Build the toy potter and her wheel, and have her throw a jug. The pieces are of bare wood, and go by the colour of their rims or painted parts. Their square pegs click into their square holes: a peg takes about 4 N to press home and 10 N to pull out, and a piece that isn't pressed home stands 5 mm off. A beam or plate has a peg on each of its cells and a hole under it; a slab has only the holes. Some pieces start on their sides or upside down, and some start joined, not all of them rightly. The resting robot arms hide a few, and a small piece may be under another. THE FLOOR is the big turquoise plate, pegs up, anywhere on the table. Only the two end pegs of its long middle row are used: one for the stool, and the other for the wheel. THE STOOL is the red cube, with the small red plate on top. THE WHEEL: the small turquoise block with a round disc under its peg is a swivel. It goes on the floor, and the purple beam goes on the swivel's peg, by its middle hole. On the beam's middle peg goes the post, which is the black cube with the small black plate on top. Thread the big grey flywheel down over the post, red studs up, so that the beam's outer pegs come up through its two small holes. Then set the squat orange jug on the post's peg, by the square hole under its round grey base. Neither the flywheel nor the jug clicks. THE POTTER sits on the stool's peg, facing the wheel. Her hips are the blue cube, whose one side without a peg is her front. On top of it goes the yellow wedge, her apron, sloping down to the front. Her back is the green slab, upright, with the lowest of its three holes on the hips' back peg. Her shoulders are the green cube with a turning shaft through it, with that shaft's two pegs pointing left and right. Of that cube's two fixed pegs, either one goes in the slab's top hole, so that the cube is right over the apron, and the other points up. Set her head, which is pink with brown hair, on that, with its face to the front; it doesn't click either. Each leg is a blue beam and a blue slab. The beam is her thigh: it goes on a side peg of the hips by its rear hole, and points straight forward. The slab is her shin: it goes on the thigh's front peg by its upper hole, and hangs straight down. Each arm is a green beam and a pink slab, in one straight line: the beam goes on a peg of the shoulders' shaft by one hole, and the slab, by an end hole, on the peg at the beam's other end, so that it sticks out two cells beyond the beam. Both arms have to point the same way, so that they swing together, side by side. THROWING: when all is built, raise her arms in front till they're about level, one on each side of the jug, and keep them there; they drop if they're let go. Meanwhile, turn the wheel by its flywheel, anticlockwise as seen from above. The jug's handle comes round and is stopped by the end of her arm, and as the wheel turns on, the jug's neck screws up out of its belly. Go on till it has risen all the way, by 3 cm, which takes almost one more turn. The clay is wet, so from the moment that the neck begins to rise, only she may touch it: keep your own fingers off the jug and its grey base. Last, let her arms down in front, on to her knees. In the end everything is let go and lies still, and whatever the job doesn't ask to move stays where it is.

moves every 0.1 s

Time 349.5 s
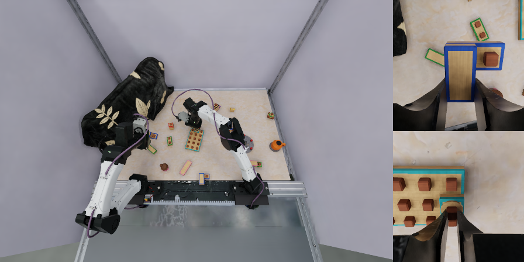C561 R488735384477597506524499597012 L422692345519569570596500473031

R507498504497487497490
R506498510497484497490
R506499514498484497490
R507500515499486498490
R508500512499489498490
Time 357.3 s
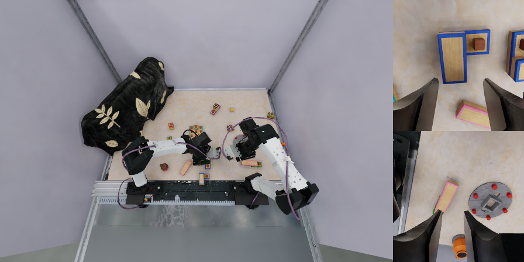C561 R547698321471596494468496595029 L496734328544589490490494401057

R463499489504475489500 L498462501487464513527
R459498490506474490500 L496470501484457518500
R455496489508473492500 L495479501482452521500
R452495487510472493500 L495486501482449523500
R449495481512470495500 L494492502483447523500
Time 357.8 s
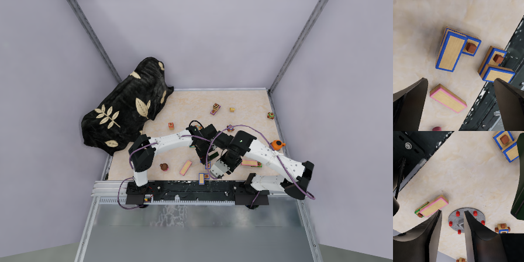C561 R531699311488598484429503571029 L500723328536593490533478408084

R446495476513468496500 L496493504486446523500
R442496469514465499500 L497501507488445522500
R439496464515464501500 L497507508489444523500
R442507473513468505500 L498513509492444523500
R444516485512473508500 L499515509493445523500
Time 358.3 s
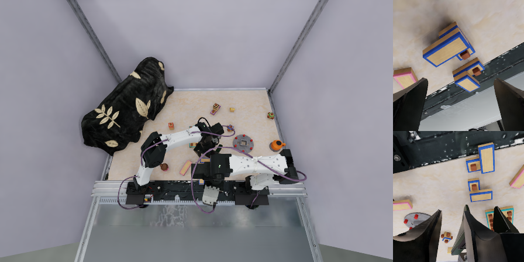C561 R511699295500600490403502526029 L503724327518598489582478446084

R455533513509484509500 L500515511497454519500
R464548532508489508500 L500514512499462515500
R475560545507494505500 L498510512501475510500
R478562552507496505500 L496507512502484507500
R482554549506496504500 L496502512503491505500
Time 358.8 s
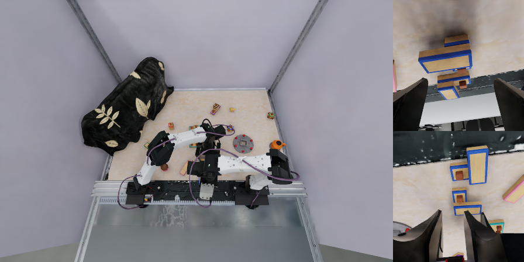C561 R505719304500600494401501515029 L505731327507599487598491482084

R486546546506496503500 L495500512503494504500
R490531539505497502500 L495499512503495504500
R496521532505498500500 L495498512504495503500
R497512524505498500500 L495497512504495503500
R497508517505497500500 L494497512504496503500
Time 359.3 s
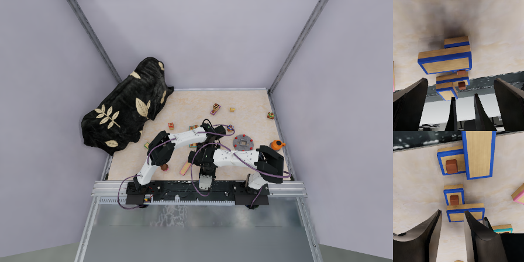C561 R505729315499600494401500516029 L505732327507599487598491484084

R498506512504497499500 L494497512504496503500
R498505510504498499500 L494497511504496503500
R499505509504499499500 L495497511504496503500
R498504508504499499500 L495497511503496503500
R499504507504499499500 L495497511503496503500
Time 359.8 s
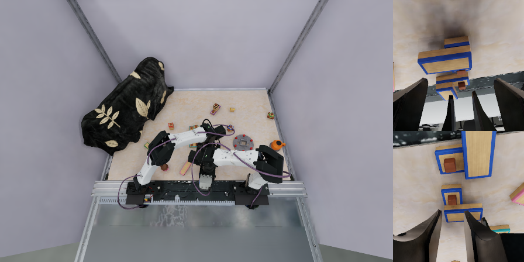C561 R504730316498600494401499514029 L505732327507599487598491484084

R499504507504500498500 L495497511503496503500
R499504507504500498500 L494497512504496503500
R499504508504500498500 L494497512504496503500
R499503508504500499500 L495498510503496503500
R499503508504500499500 L495498508503497502500
R499503508504500499500 L496497507502497502500
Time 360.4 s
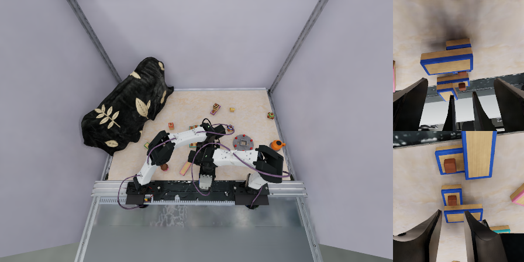C561 R504730316498600494401499514029 L505732328506599488599492485084

R499503508504500499500 L496497507502498502500
R499503507504500499500 L496497507502498502500
R499503507504500499500 L496497507502498502500
R499503507504500499500 L496498507502498502500
R500503508504500499500 L496498507502498502500
R500503508504500499500 L496498506502498502500
R500503507503500498500 L497499505502498502500
R500503505503500498500 L497499504502498502500
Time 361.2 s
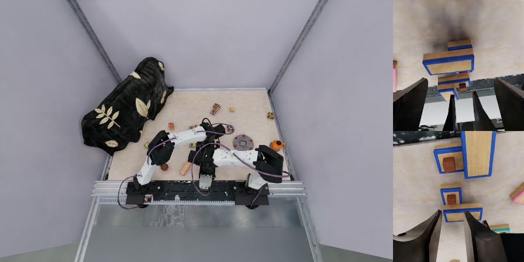C561 R504730316498600495401499514029 L505731329506599488599492486084

R500502505503500498500 L497499504
R499502505503500499500 L497498504
R499501506 L498498504
R499501506 L498498504
R499501505 L498498503
R499501505 L498499503
R499501505 L497499503
R499501505 L497499503
R500502507503499499500 L496500503501498502500
R500502508503498499500 L495501503500496502500
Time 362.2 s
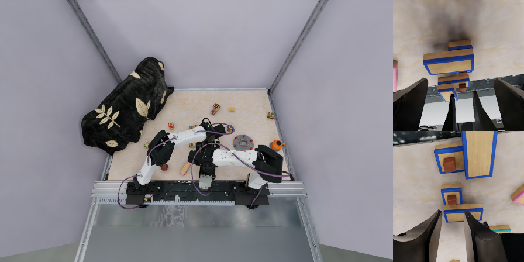C561 R504731316499600495401499513029 L505731329506599489599493486084

R501504511502496499500 L493503503500494503500
R502506513502494499500 L491506503499492504500
R503509513502494499493 L490510502498493505500
R502511511502493499493 L489514500498494506500
R501514508502494499494 L488517498497496507500
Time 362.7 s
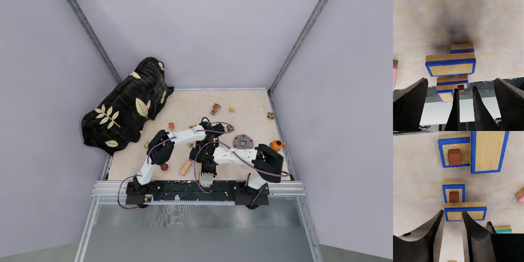C561 R506732319499600495400499509023 L504732330505599488599494492084

R499515506502496499500 L488520497497497508500
R498512505502497499500 L489517497498498507500
R497511505 L490514498498498506500
R497510505 L490511498499498505500
R499511505 L490511498499498505500
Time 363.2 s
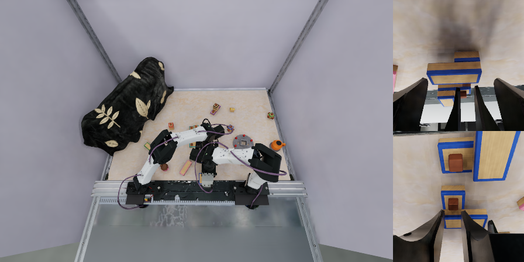C561 R505736320499600495400500506022 L503736330502599486600497493084

R499512504 L490511498499498505500
R499512504 L491511498499499505500
R498510504 L491510499499499504500
R499507505 L492509499499499504500
R499505505 L492507499500499504500
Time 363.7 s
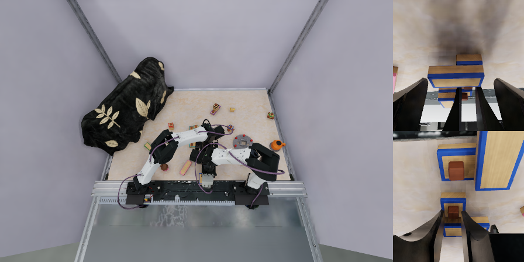C561 R505739320500600495400500506022 L503737330500599486600499493084

R499503504 L492507499500499504500
R500503504 L492506500500499503500
R501503503 L492506499500499503500
R501503504 L492506499500499503500
R501503504 L492506500500499503500
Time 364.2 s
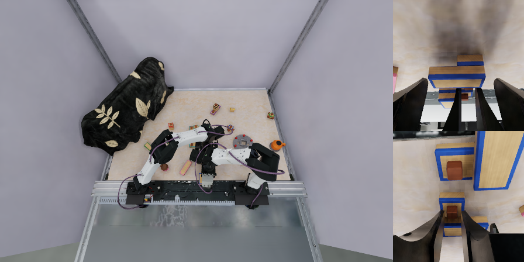C561 R505739320499600495400499506022 L502737329500599485600499493084

R501503504 L493505500500499503500
R501503503 L493505500500499503500
R501503503 L493505500500499503500
R501503503 L493505500500499503500
R501503504 L493505500500499503500
R501502503 L494505500500499503500
